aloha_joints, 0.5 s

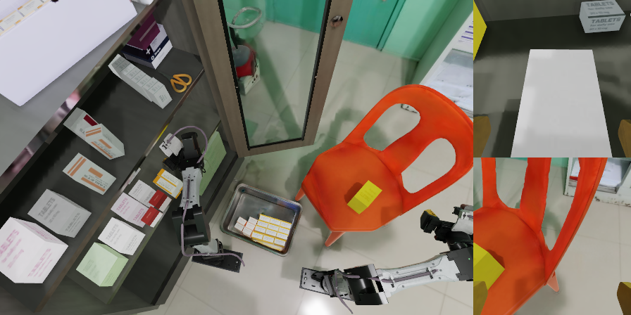R joints -65 90 96 -61 -47 -49, 267 -509 309, 83 -4 -55, -2 -100 4, 94. L joints 21 95 71 -21 -39 -30, 370 484 191, 29 79 -54, 93 -37 -3, 89. Camera -34 -8 1257, 36 19 -91, 22 -97 -11
[0.363, 1.655, 1.245, -0.366, -0.673, -0.521, 0.94, -1.133, 1.577, 1.672, -1.058, -0.826, -0.857, 1.00]

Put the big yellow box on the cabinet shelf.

[0.361, 1.653, 1.253, -0.364, -0.671, -0.525, 0.94, -1.133, 1.577, 1.672, -1.058, -0.826, -0.857, 1.00]
